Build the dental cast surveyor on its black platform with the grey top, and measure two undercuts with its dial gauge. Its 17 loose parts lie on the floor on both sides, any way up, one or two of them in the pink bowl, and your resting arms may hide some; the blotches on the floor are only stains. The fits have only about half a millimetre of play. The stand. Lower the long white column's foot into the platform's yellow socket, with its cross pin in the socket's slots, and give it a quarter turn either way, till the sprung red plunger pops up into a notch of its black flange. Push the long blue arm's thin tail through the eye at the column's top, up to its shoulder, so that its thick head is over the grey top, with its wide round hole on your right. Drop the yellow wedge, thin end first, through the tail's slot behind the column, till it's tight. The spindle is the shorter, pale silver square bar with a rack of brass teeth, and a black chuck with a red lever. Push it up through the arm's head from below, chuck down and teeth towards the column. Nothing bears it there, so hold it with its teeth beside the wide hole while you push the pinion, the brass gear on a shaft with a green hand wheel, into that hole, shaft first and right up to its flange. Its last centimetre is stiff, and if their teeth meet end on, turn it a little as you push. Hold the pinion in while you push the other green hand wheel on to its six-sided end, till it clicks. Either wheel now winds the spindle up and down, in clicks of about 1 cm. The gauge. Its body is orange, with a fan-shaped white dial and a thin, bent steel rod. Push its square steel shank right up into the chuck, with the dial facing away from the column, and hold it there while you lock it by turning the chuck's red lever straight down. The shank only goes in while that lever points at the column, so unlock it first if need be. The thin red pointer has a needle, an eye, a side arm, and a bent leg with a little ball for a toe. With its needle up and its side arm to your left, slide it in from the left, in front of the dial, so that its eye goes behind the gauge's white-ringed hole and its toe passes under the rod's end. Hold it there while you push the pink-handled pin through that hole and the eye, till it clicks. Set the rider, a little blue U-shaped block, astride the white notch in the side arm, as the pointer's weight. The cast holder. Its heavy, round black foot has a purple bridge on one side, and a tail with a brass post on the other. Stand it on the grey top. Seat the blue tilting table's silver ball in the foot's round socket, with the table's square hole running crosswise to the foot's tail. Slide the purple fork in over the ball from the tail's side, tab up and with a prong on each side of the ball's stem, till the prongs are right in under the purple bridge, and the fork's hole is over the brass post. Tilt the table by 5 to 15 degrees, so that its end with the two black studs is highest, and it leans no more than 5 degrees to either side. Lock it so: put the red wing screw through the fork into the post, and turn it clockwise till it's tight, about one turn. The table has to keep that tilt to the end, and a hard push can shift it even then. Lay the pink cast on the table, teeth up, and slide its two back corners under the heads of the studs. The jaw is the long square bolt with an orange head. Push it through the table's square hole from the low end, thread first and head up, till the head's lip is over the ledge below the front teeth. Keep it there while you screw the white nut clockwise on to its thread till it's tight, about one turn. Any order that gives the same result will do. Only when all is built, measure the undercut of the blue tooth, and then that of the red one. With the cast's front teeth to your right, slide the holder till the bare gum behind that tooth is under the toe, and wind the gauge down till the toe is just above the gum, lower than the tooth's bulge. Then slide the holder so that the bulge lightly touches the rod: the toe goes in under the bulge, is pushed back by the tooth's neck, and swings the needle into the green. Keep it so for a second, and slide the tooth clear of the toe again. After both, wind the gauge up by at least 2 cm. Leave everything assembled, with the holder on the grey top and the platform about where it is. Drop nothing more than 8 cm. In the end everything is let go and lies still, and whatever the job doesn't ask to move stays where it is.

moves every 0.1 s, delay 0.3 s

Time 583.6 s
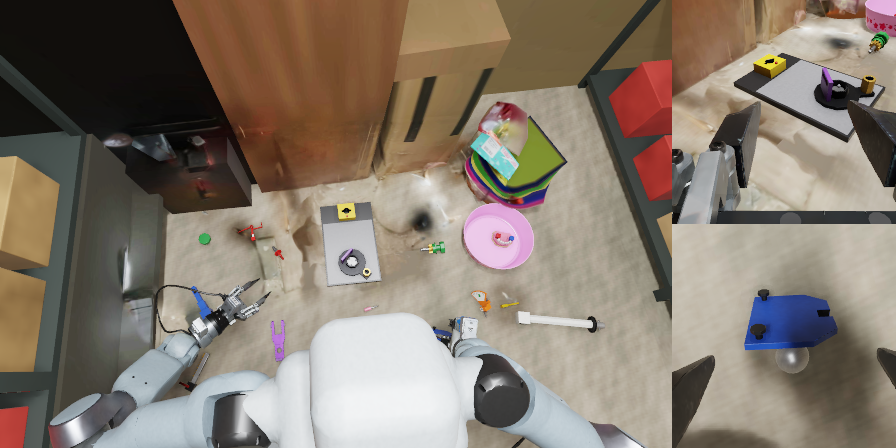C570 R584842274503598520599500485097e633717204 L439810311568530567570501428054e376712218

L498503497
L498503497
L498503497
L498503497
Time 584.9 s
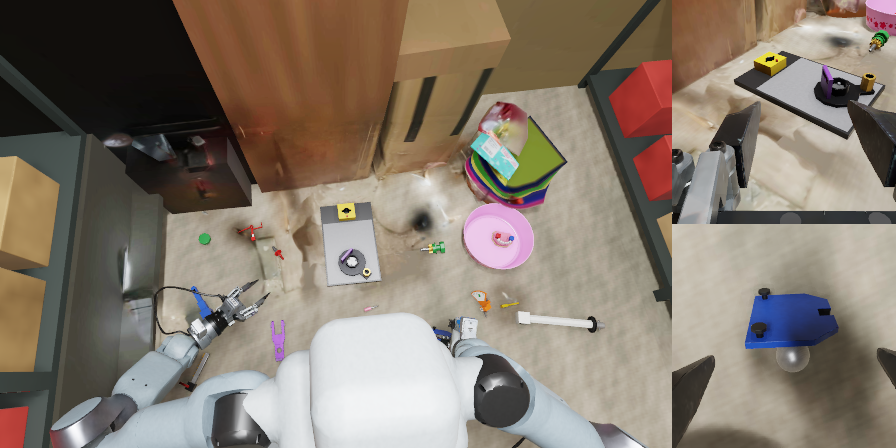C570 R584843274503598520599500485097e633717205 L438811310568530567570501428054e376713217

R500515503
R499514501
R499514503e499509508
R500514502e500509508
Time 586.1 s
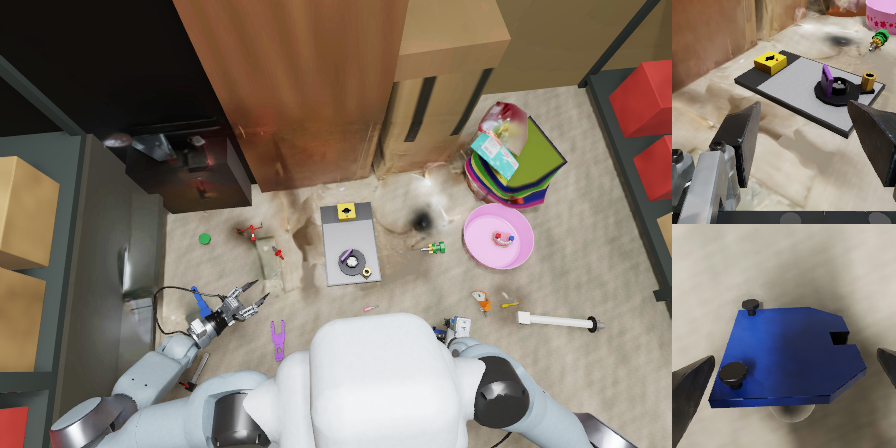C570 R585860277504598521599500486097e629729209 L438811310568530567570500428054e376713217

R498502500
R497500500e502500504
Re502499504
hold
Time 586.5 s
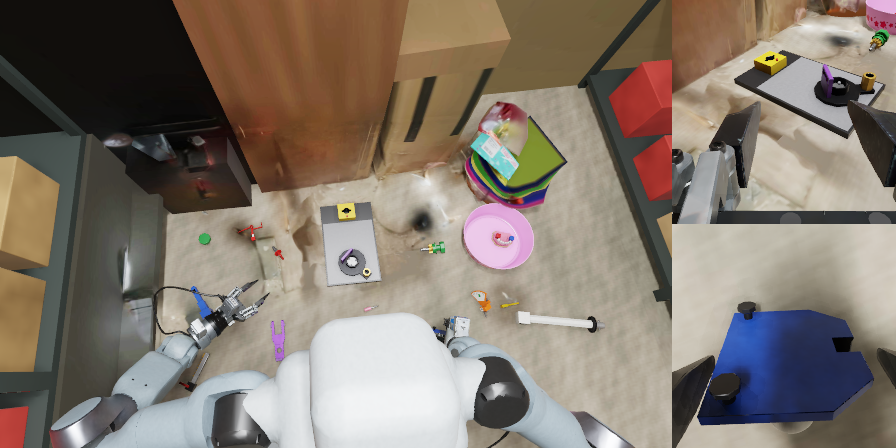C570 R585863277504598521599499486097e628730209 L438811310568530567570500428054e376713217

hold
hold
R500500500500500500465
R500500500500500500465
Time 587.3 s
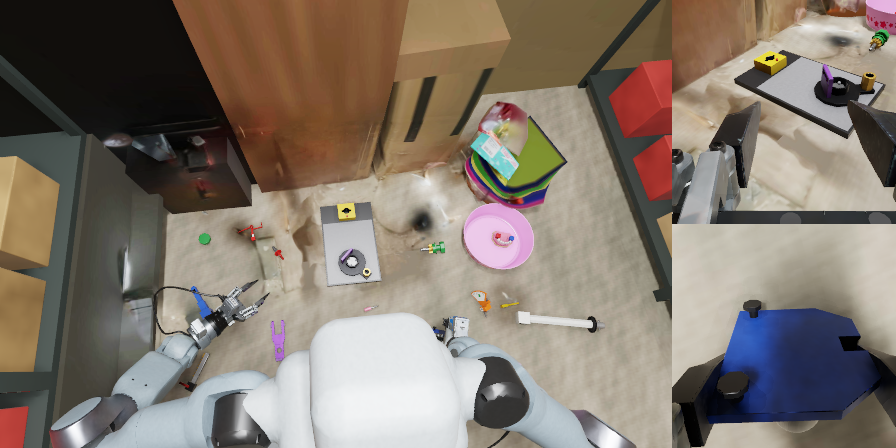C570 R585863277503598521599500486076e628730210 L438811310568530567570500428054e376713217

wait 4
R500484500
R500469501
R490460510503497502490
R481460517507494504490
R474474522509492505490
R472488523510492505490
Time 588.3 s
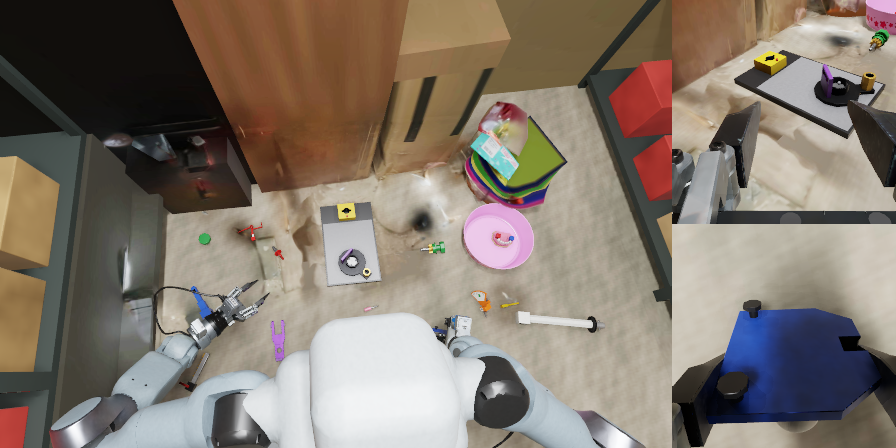C570 R584853278502598522599501487076e631726210 L438811310568530567570500428054e376713217

R473495521509493505490
R473497521508493505490
R473497523509492505490
R474496523509492505490
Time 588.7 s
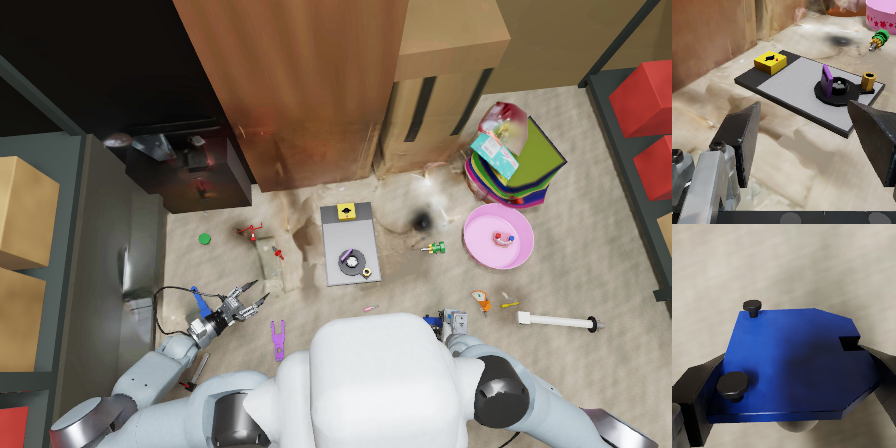C570 R574846288493593535600508499076e634723212 L438811310568530567570500428054e376713217

R474497522509493505490
R472497524510493506490
R473497522509493505490
R475497522509492505490
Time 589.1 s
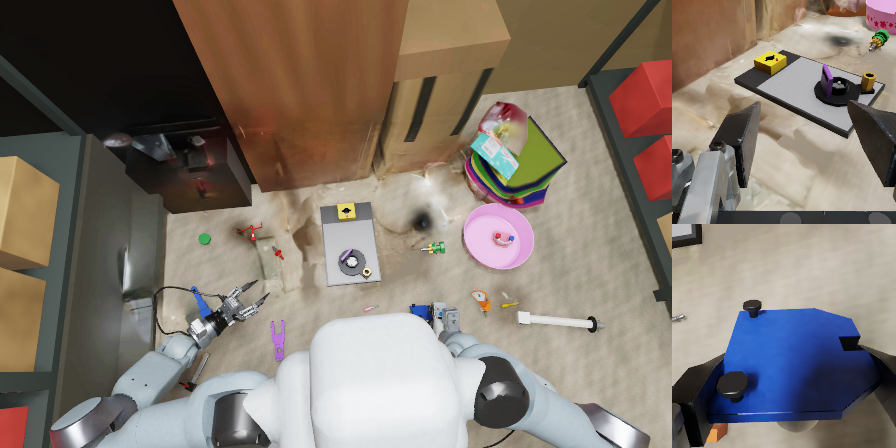C570 R564844296483588544599514510076e633726214 L438811310568530567570500428054e376713217

R472496523509492505490
R475497522509493504490e490516503
R473496523509493505490e489517503
R474497524509493506490
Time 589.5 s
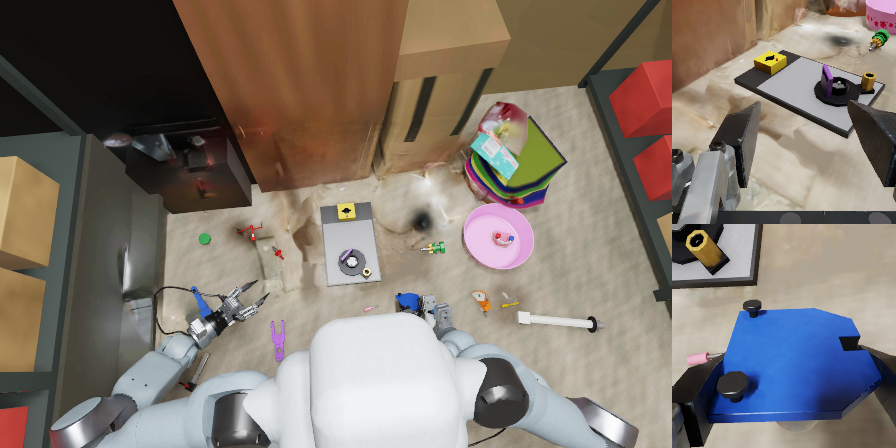C570 R554843305471580553595519524076e631731216 L438811310568530567570500428054e376713217

R476497524509493505490
R475498523509493504490
R473497523510492505490
R474496523509492505490
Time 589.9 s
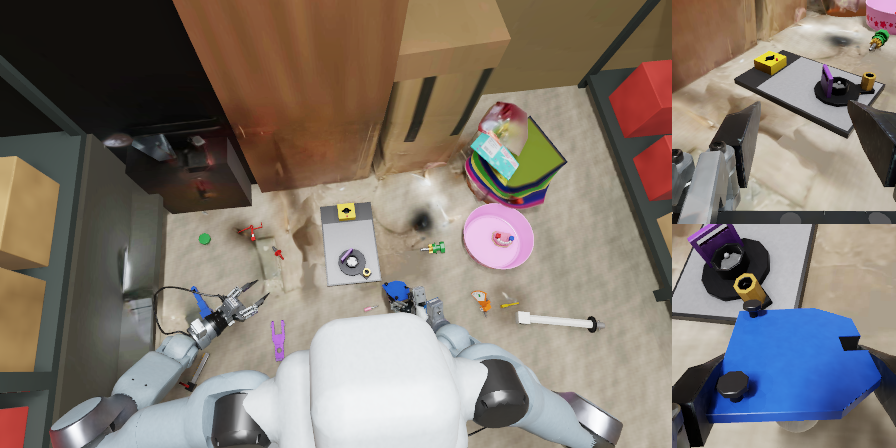C570 R543841315460570560591521536076e627737219 L438811310568530567570500428054e376713217

R476497523509493505490
R473496525510493505490
R474498523509493505490
R474497523509492505490
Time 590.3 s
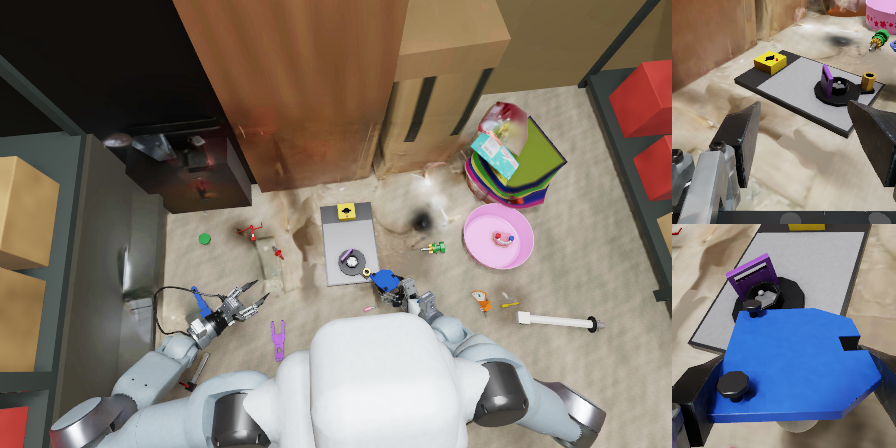C570 R532839324448558563584521549076e623744224 L438811310568530567570500428054e376713217

R474497525510492504490
R475497524509493504490
R475497523508493505490
R477498521508493504490
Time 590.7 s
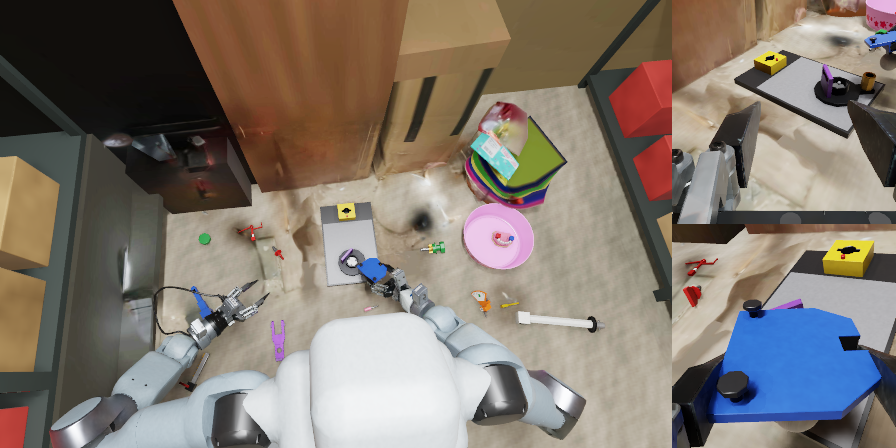C570 R522838333437545564576520561076e618751230 L438811310568530567570500428054e376713217

R481498519507495503490
R484498515506496503490e483512512
R490499508503497502490
R495505506502499501490
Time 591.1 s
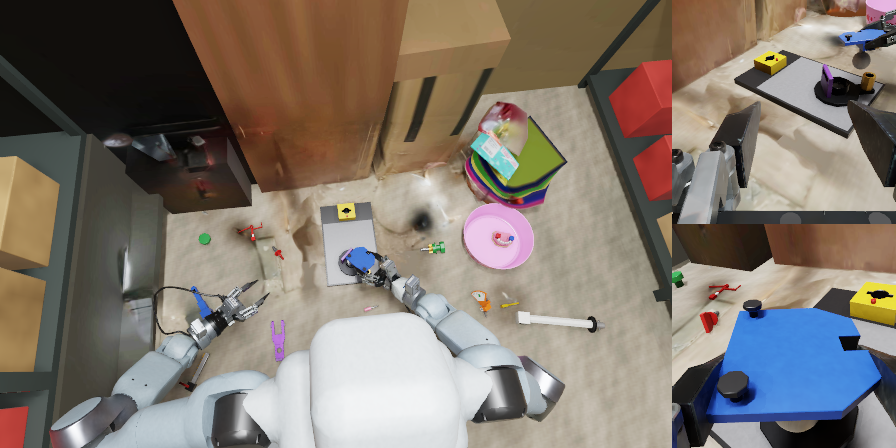C570 R511836342428532562568515572076e611758238 L438811310568530567570500428054e376713217

R497508506
R495509505501499501490
R495507503
R496506503501499501490
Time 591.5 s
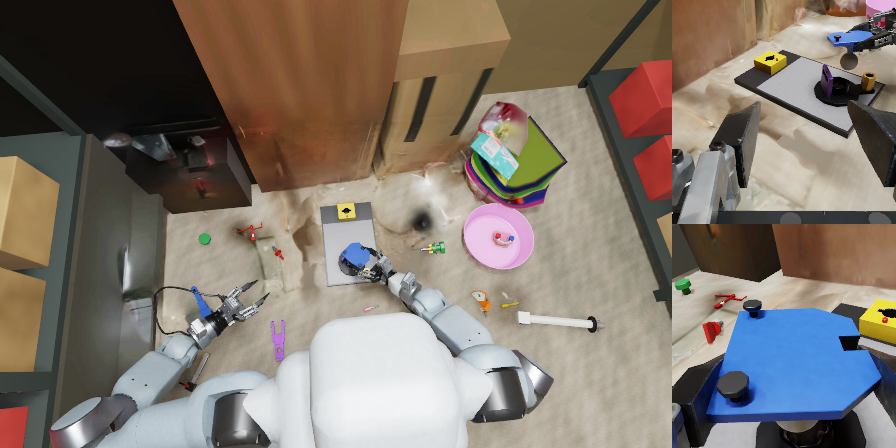C570 R509837345426529561566514574076e607761241 L438811310568530567570500428054e376713217

R495506502
R495506502501499501490
R495505502
R497503501
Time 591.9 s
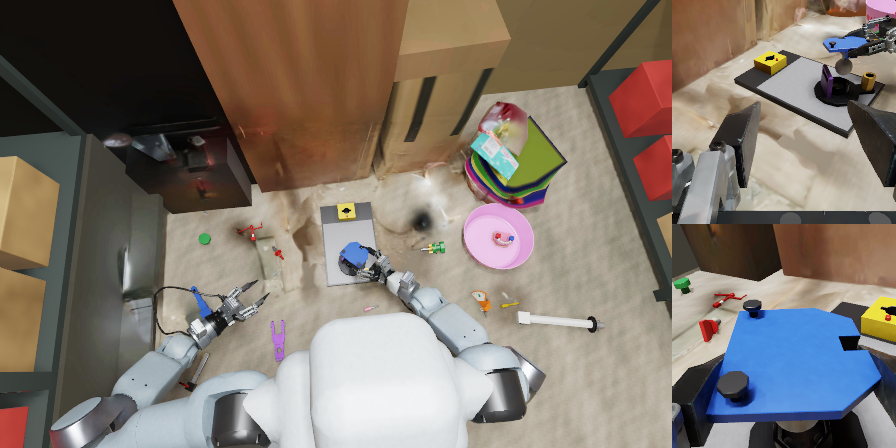C570 R508840346425527560565514575076e604762244 L438811310568530567570500428054e376713217

R497500500
R497499500
R497499500
R498499500
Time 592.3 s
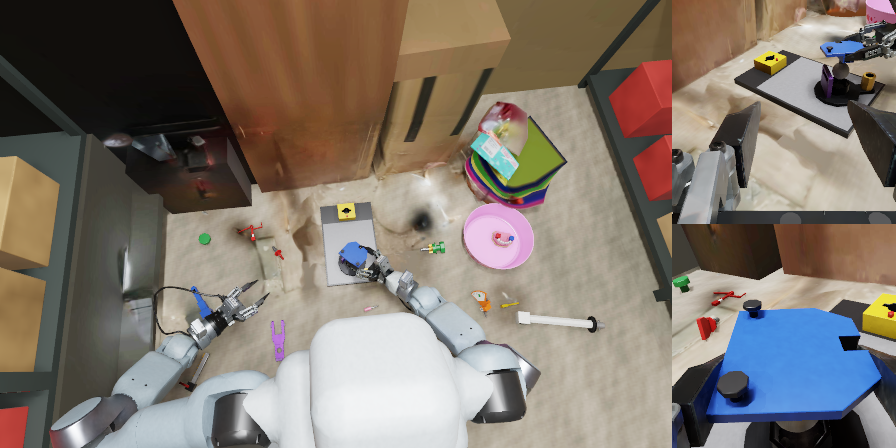C570 R507842347424526560564514575076e602763245 L438811310568530567570500428054e376713217

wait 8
R500504500
R500508499501499500490
R501511499
R502511499
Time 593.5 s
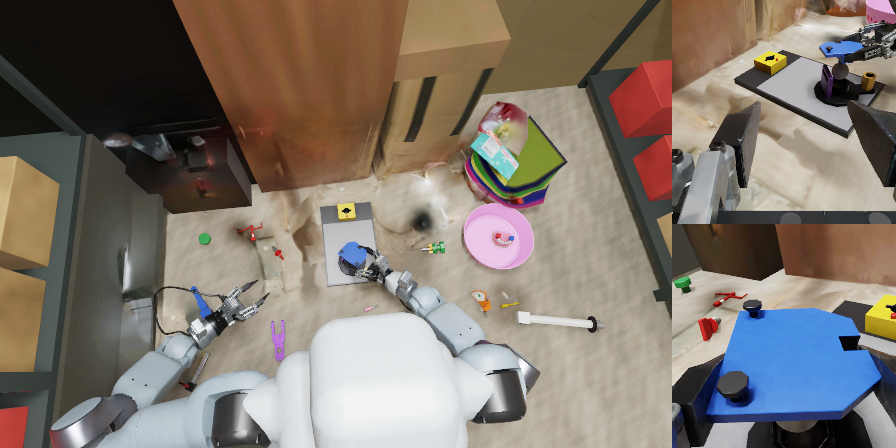C570 R506842347424526560564514576076e601764245 L438811310568530567570500428054e376713217

R501509500
R501508499
R501507499
R501507499
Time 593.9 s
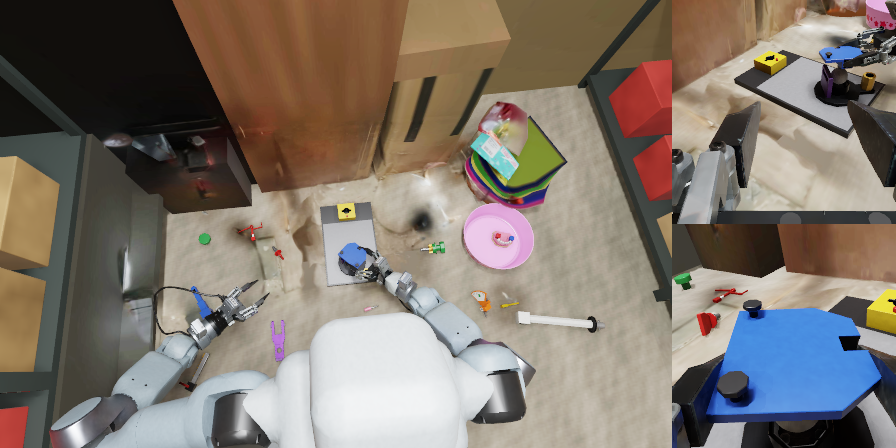C570 R506845347424525559563513576076e599765247 L438811310568530567570500428054e376713217

R501505499
R501503500e495502497
Re496502497
R502502500
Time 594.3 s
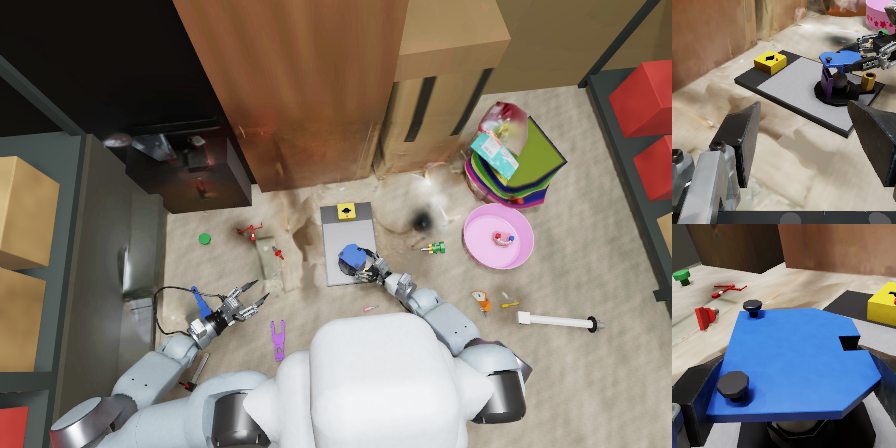C570 R506847346424525559563513576076e598765247 L438811310568530567570500428054e376713217

R503502499
R503502499
R503502500
R503502500
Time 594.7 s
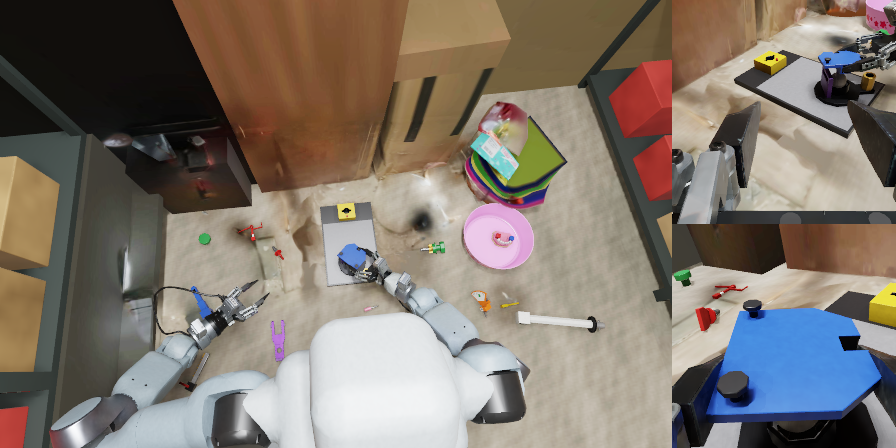C570 R506848347423525559563513576076e596766247 L438811310568530567570500428054e376713217

R503502500
R502502500
R502502500
R502501500
R502501500
R502501500
R503501500
R503501500
R502501499
R502501500
R502501500
R502501500
R502501500
R502501500
R502501500
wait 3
R501500499499500501515 L499509487499504503469
R501500499499500501515 L498518475498508506469
R500501500500500500513 L496523470496509507479
L496522470496509507495e503502492
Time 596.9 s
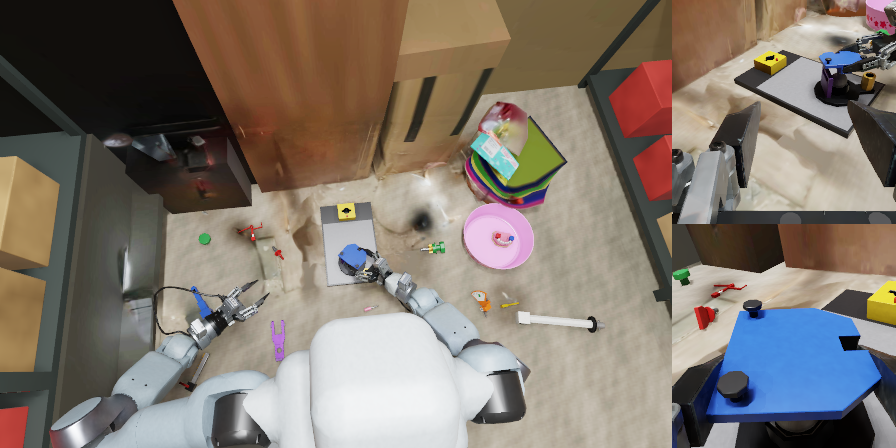C570 R506848347423525559563513576077e597766247 L438811310569531566569501428050e376713217

L496522470497509507500e504504490
L495521472497508506500
R504498496 L495522471496509506500
R509496492 L496522471497509507500
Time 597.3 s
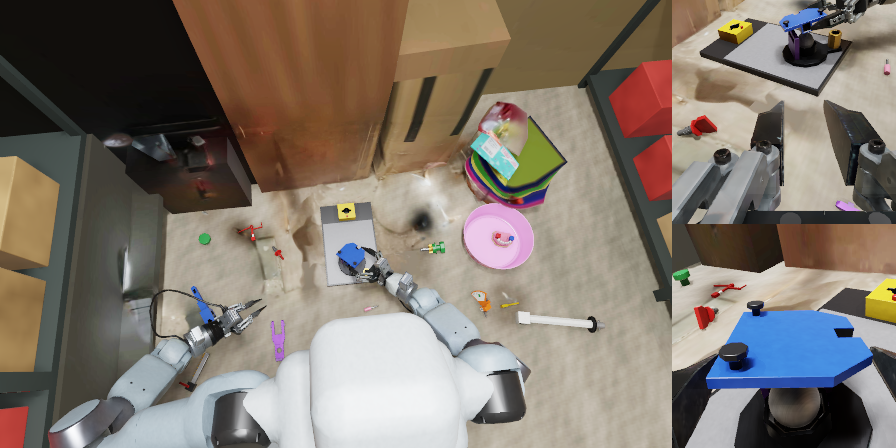C570 R507848346423525559563514576090e597766246 L437820298573541554558504419025e376712216

R513496489e508496485 L496522472497509507500
R519492487e513493482 L496521472497509507500e504506491
R525488485500500499500 L496522471497510507500e505507490
R529487484500499498500 L496520473497508506500
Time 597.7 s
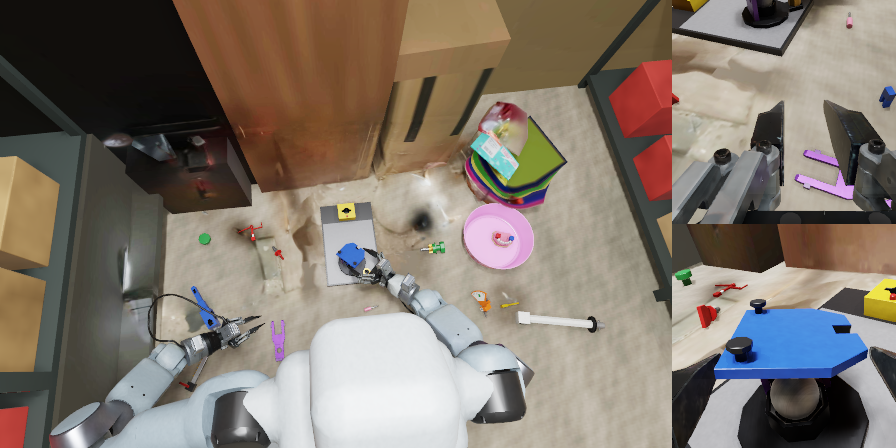C570 R509847345423525559563514576090e599764245 L435829285575550542546505411025e377713214

R528484487501498498500 L496520473496508506500
R527481490501497498500 L497521472496509507500
R529479492501497497500 L498521472497509507500
R518486494e514489490 L499512485499505503500e504506494
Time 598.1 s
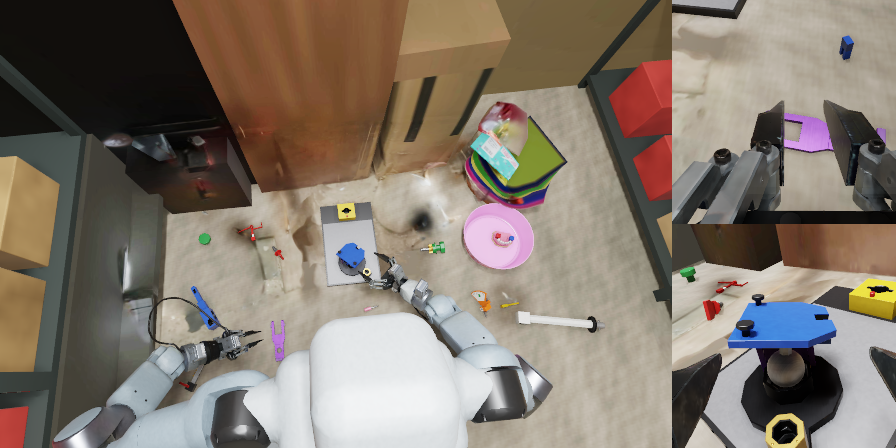C570 R519843339423526559563512577090e607760238 L433837274575560529533505406025e378715212

R517487493501498499500e512489489 L499512484498505503500e505507493
R522483492501498498500 L497517477498508506500
R531480492501498497500 L497520473497509507500
R519486495 L499513484498505503500
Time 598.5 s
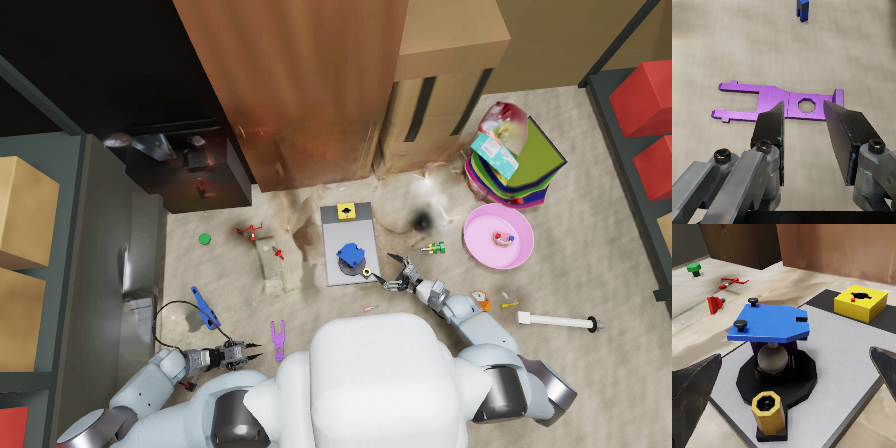C570 R529836336422528556560509579090e617753235 L432844264573566518522503402025e379716211

R516488493500498498500 L501504496
R522483491501497498500
R531480492501497497500
R518488494
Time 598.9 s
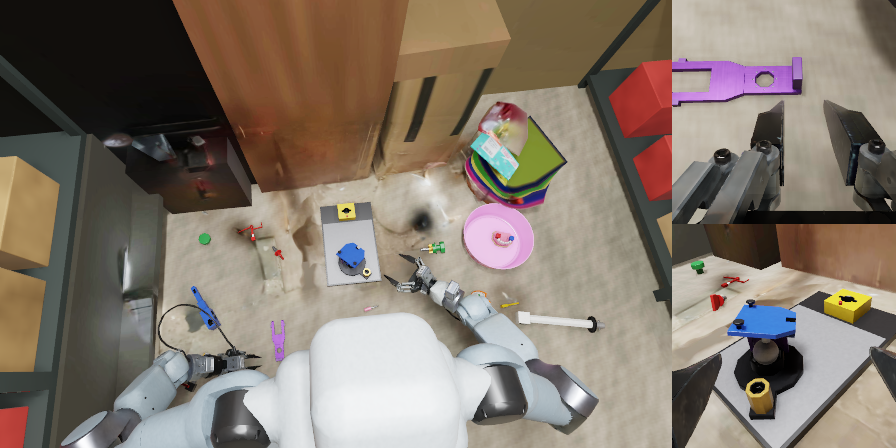C570 R539830334422530555559507581090e624746232 L431850256569572509512501401025e380718210

R517487493501498498500e510485493
R523483491501497497500e513479492
R529482493501498497500
R518487496
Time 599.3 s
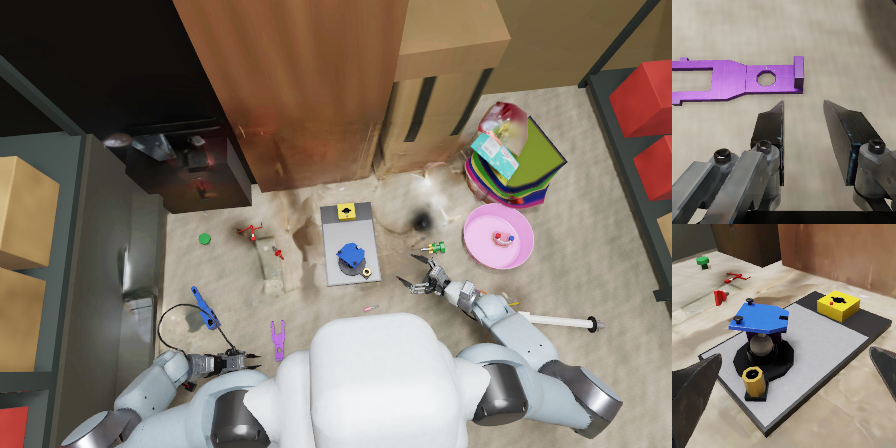C570 R548824331421532553556504582090e631737231 L431850256569572509512501401025e380718210

R513490494500498498500
R514490494
R515490496501498498500
R510493495e503492494
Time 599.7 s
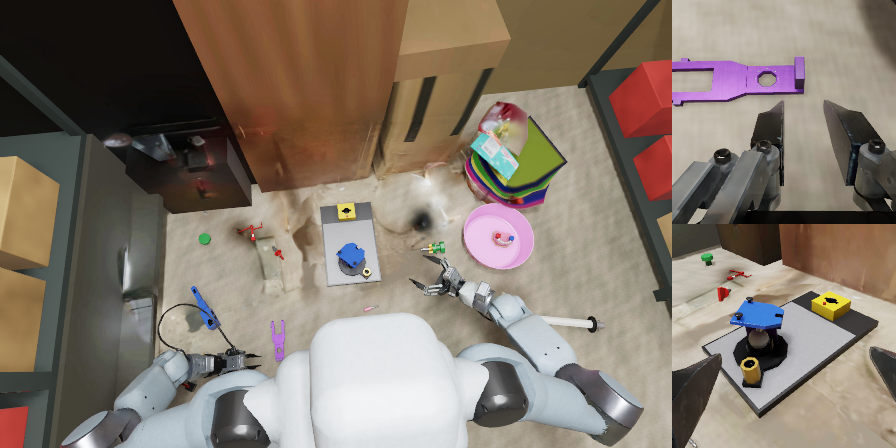C570 R557818329421534551555501584090e636730229 L431850256569571509512501401025e380719210

R508494496e501496493
R507495498
R505496497
R505495498500499499500
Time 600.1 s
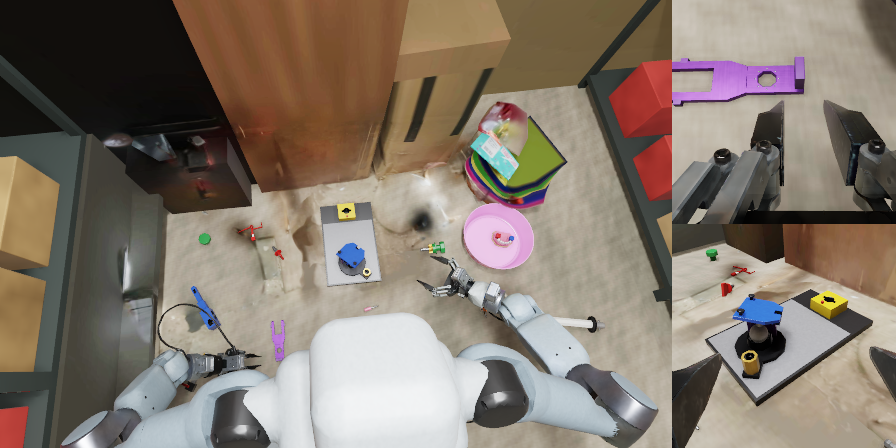C570 R563815327421535549553499585090e639725229 L431850256569571509512501401025e380719210

R505495498
R506495498e499499493
R503498497e496503491
Le502501495
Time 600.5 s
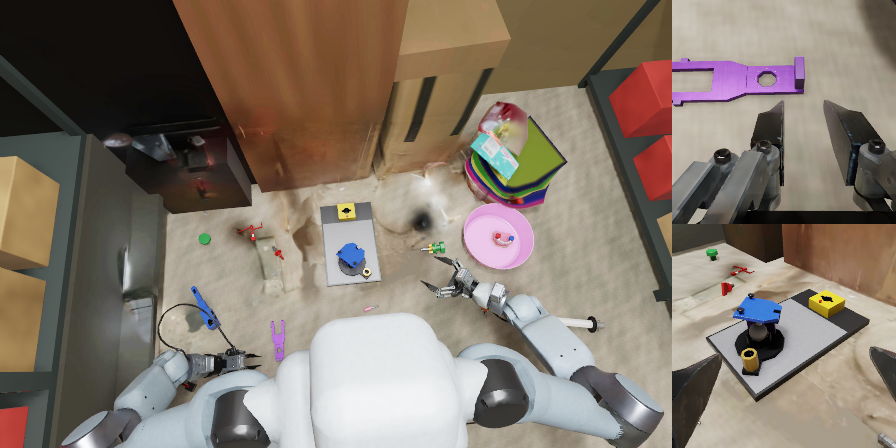C570 R565813326421536549552499585090e639723228 L431850256569571509512501401025e380719210

Le502501495
hold
hold
hold
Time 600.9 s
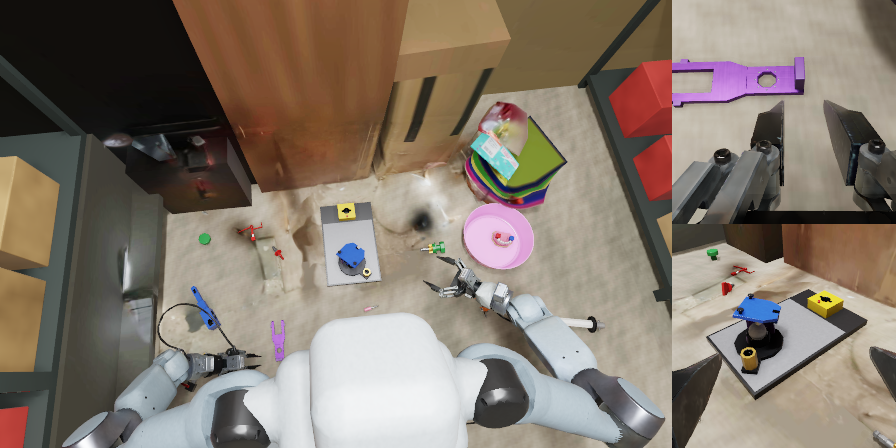C570 R567812326421536549552499585090e639722226 L431850256569571509512501401025e380719210

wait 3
L510509500
L520518500499500499500
L523519502
L517518504
L508510504
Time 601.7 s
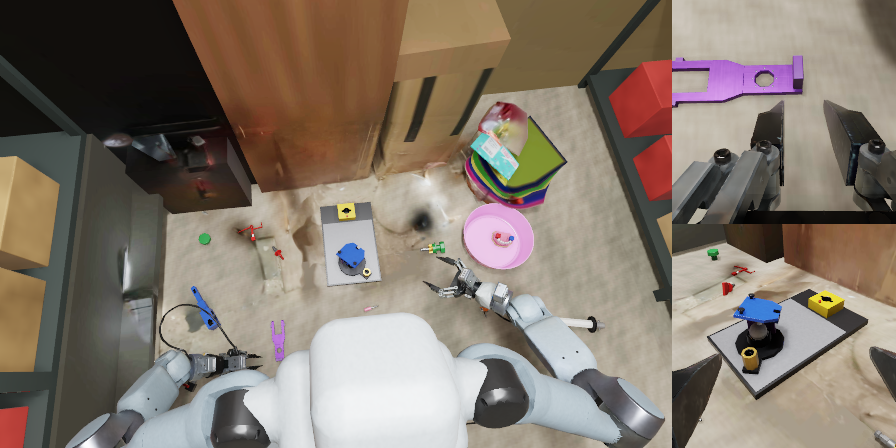C570 R566812326421536549552499585090e639723226 L434853256569571509512500401025e382721209

L508508503
L508510503
L511510503
L505506503
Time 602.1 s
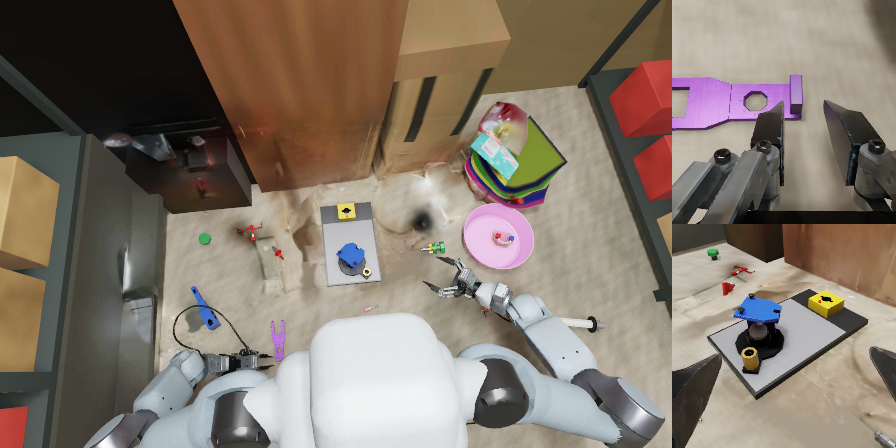C570 R566812326421536549552499585090e639723226 L440859256570571508512500401025e386729208

L503505503
L504505503
L506505502
L505506503
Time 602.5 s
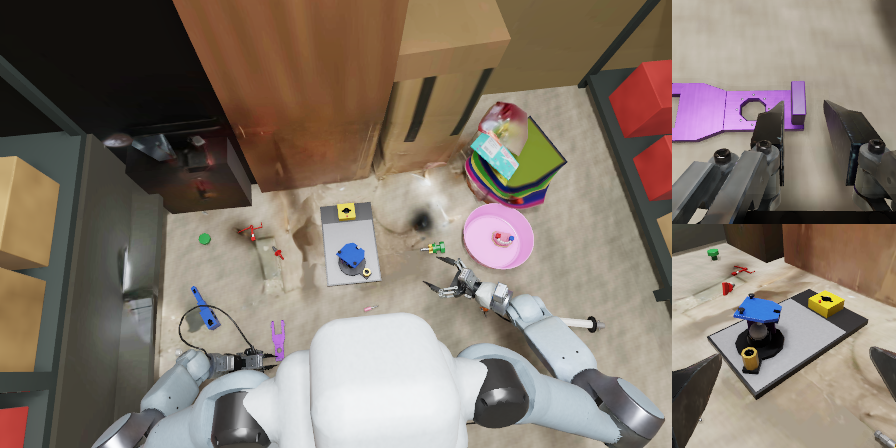C570 R566812326421536549552499585090e639723226 L443862256570571508512500401025e388732208

L504506503
L505505503
L502503503
L501501502
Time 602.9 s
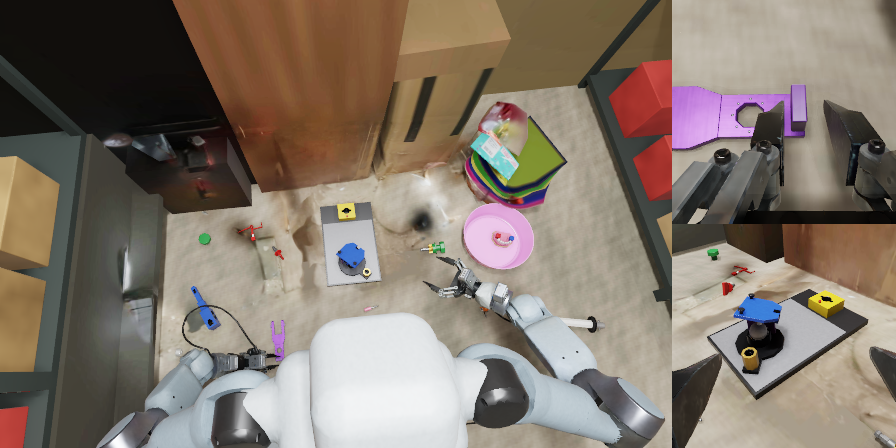C570 R566812326420536549552499585090e639723226 L445864257570571508512500401025e389734208

L499501502
L499501502
L500500502
L500500502
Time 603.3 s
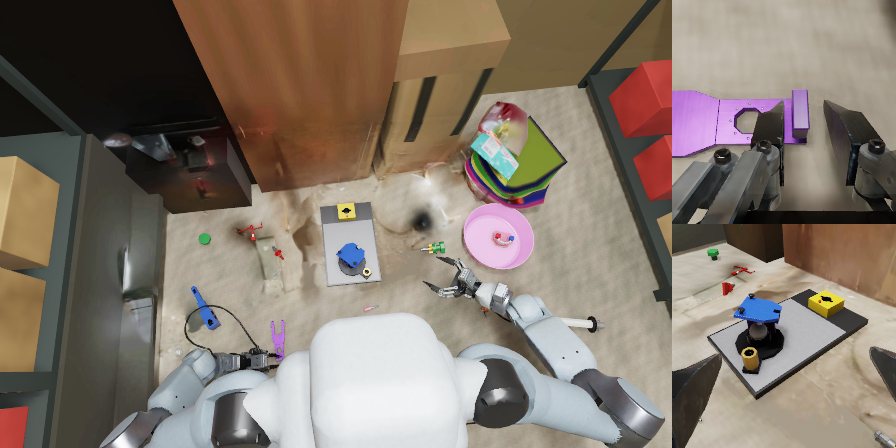C570 R566812326420536549552499585090e639723226 L446865257570571508512500401025e390735209

L500500502
L500500502
L500500502
L500500502
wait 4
L500500500500500500475
L500500500500500500475
L500500500500500500485
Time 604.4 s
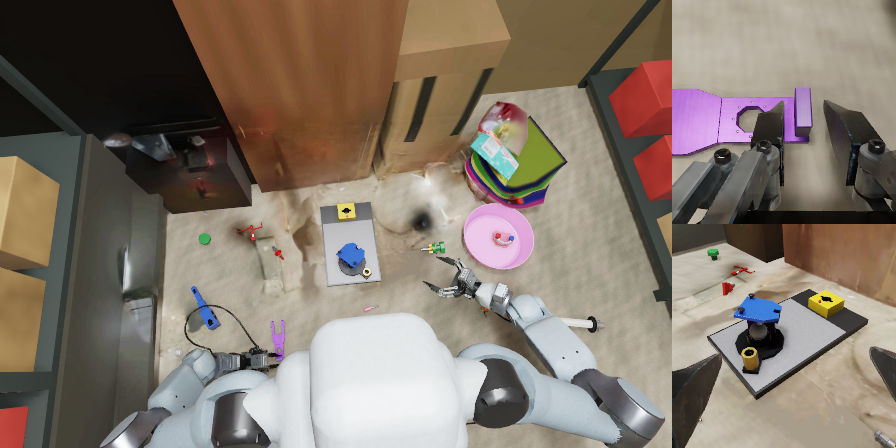C570 R566812326420536549552499585090e639723226 L446865257570571508512500401025e390735209

L500500500500500500491
L500500500500500500491
L500500500500500500491
hold
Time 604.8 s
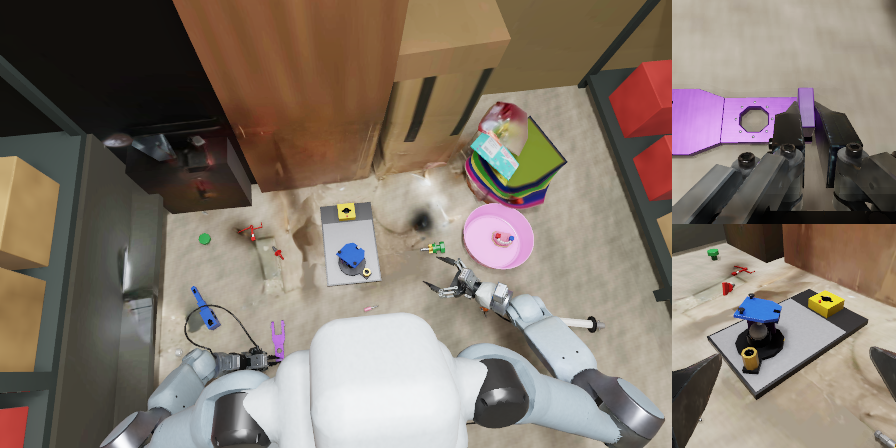C570 R566812326420536549552499585090e639723226 L446865257570571509512500401009e390734209

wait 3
L500485500
L500469500
L509461510
L520461519
L528473526
L527487526
L528493528501499499491
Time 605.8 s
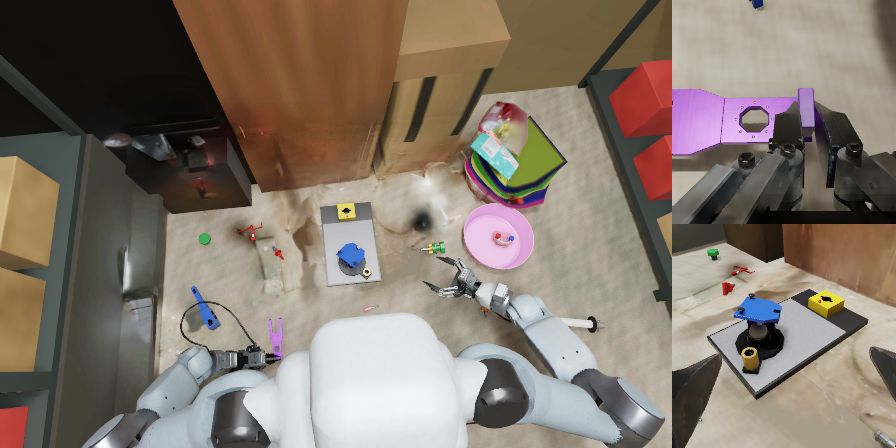C570 R566812326420536549552499585090e639723226 L447854260569572509513499401009e385728208

L518495519
L523481517500498499491
L530469519499495500491
L539455521501494498491
